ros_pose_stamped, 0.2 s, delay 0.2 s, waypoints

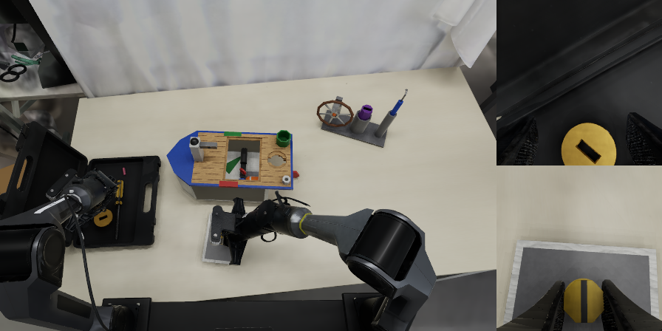R 199 60 59, 5 56 -83, 100 -6 1, 26. L 279 419 76, 8 50 -86, 89 -42 -16, 65. Camera 0 -11 866, 45 0 -90, -3 -100 -1
right_pose: {position: {x: 0.1993, y: 0.0599, z: 0.0588}, orientation: {x: -0.696, y: -0.655, z: -0.218, w: 0.196}}
right_gripper: {position: 0.0255}
left_pose: {position: {x: 0.2789, y: 0.4195, z: 0.0756}, orientation: {x: -0.826, y: -0.500, z: -0.170, w: 0.199}}
left_gripper: {position: 0.0647}

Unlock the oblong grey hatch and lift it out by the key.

right_pose: {position: {x: 0.1991, y: 0.0602, z: 0.0584}, orientation: {x: -0.696, y: -0.657, z: -0.214, w: 0.196}}
right_gripper: {position: 0.0000}
left_pose: {position: {x: 0.2785, y: 0.4191, z: 0.0763}, orientation: {x: -0.825, y: -0.502, z: -0.165, w: 0.200}}
left_gripper: {position: 0.0652}
